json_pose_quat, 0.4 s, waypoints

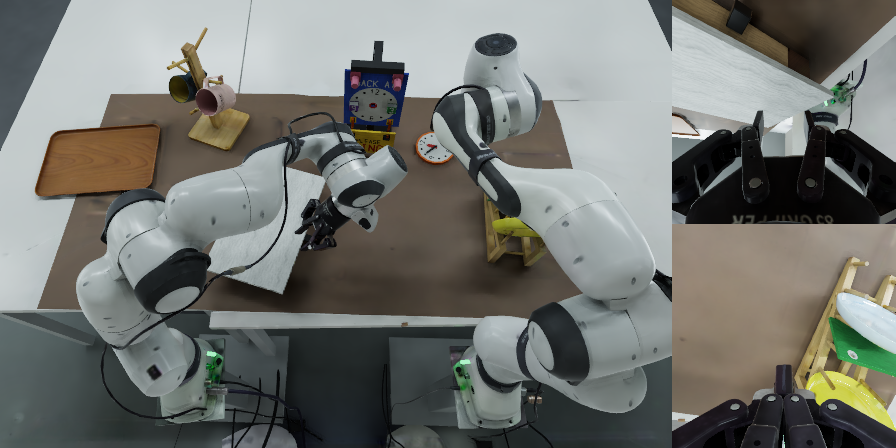R 442 -314 299, 2 -14 -99, 28 -95 14, 1. L 271 95 163, -23 64 -74, -93 -35 -2, 45. Camera -168 -4 1145, 44 1 -90, 2 -100 0
{"right": {"position": [0.442, -0.314, 0.299], "rotation": [0.071, 0.987, 0.144, 0.002], "gripper": 0.001}, "left": {"position": [0.271, 0.095, 0.163], "rotation": [0.213, -0.768, 0.527, 0.295], "gripper": 0.045}}

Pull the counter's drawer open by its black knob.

{"right": {"position": [0.404, -0.311, 0.297], "rotation": [0.000, 0.998, 0.063, 0.002], "gripper": 0.000}, "left": {"position": [0.296, 0.062, 0.118], "rotation": [0.348, -0.579, 0.685, 0.273]}}
